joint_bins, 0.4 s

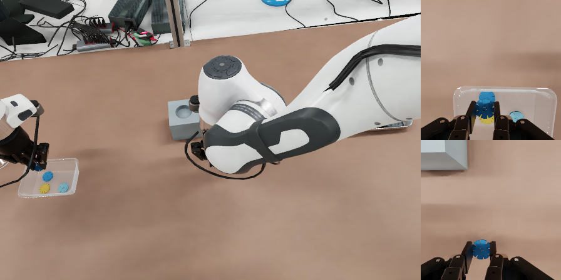R joints 37 32 8 -109 -2 143 45, 444 -70 57, -2 6 -100, 3 -100 -6, 28. L joints -2 15 -10 -135 7 148 -14, 494 424 65, -2 1 -100, -6 -100 -1, 27. Camera 57 -42 799, 52 -2 -85, -11 -99 -4

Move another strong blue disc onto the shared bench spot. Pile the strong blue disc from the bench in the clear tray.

129 138 128 132 126 133 129 83 126 141 130 130 133 139 124 25
